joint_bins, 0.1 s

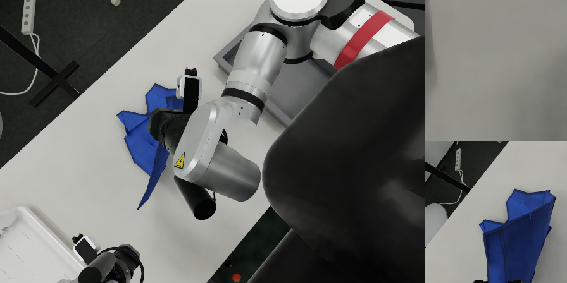R joints -100 -29 78 -115 -41 109 68, 373 1 342, 67 -15 -73, -62 -65 -44, 12. L joints -25 88 -40 -128 55 60 32, 251 327 186, 14 0 -99, 2 -100 0, 32. Camera 176 81 922, 16 -17 -97, -73 -68 0

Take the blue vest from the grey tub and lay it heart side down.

131 132 141 124 126 129 150 0 128 128 128 128 128 128 128 88
